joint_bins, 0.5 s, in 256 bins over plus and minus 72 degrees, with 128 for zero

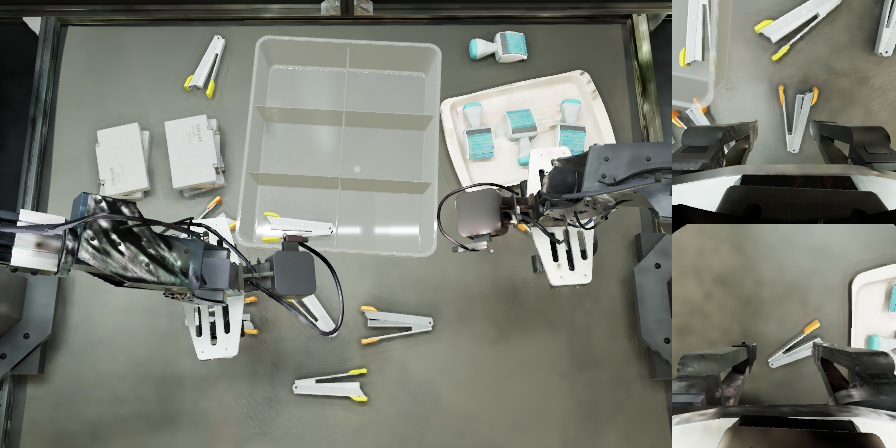R joints -16 -12 44 -3 58 -18, 70 -234 82, 0 0 -100, 100 8 0, 52. L joints -3 3 32 2 55 -9, -4 148 60, 1 -2 -100, -99 -14 0, 51. Camera -120 -1 850, 26 2 -97, 1 -100 -1

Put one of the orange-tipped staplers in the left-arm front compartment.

128 128 128 128 128 128 203 123 135 137 128 112 122 204
